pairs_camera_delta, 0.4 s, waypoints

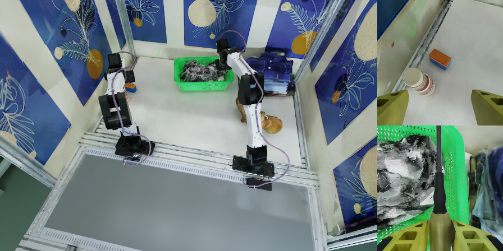R 213 -348 1257, 14 -3 99, 98 -16 -14, 21. L -356 -262 1157, -14 -17 98, 98 -16 11, 64. Camera 981, 0 -59 -81

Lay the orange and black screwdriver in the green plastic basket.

R: position x=-7 y=-18 z=+59 rotation rx=+1.0 ry=-0.4 rz=+0.4 grip=-21 | L: position x=+0 y=+1 z=-1 rotation rx=+0.2 ry=-0.4 rz=-0.7 grip=+1
